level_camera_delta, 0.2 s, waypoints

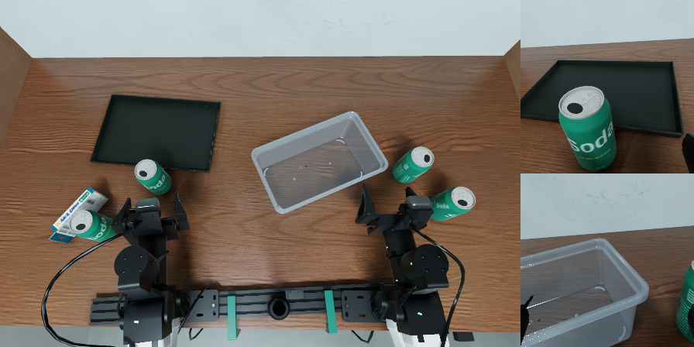R 272 641 194, -4 11 99, 100 9 3, 100. L -253 643 179, -18 20 96, 98 12 16, 101. Camera 808, -2 94 35, 100 2 0

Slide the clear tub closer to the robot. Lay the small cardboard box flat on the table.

R499494506491497496460 L493502499491502506460
